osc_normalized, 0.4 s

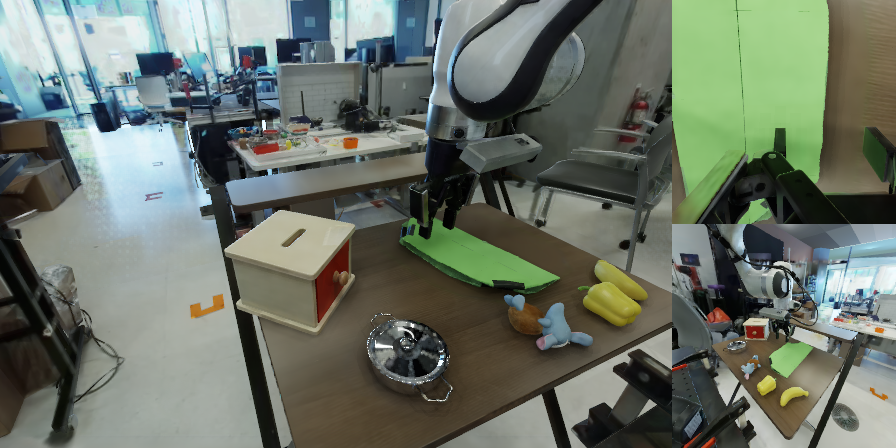R 686 103 73, 4 1 -100, -21 98 0, 60. Camera 260 455 357, 83 -31 -46, -36 -93 -3

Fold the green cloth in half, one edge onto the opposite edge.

[-0.073, -0.089, 0.270, 0.004, 0.002, -0.005, -1.00]
